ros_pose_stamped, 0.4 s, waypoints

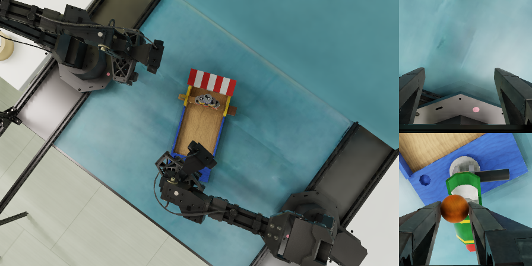R -94 -21 140, 23 1 -97, -13 -99 -4, 22. L 77 276 166, 7 -18 -98, -92 -39 0, 58. Camera -27 -23 1068, 5 3 -100, 59 -81 0
right_pose: {position: {x: -0.0944, y: -0.0211, z: 0.1396}, orientation: {x: -0.991, y: 0.066, z: -0.114, w: 0.011}}
right_gripper: {position: 0.0224}
left_pose: {position: {x: 0.0773, y: 0.2759, z: 0.1659}, orientation: {x: 0.829, y: -0.551, z: 0.080, w: 0.054}}
left_gripper: {position: 0.0583}

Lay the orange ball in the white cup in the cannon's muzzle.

right_pose: {position: {x: -0.0962, y: -0.0250, z: 0.1187}, orientation: {x: -0.992, y: 0.000, z: -0.128, w: 0.000}}
right_gripper: {position: 0.0000}
left_pose: {position: {x: 0.0776, y: 0.2759, z: 0.1658}, orientation: {x: 0.829, y: -0.551, z: 0.080, w: 0.054}}
left_gripper: {position: 0.0589}
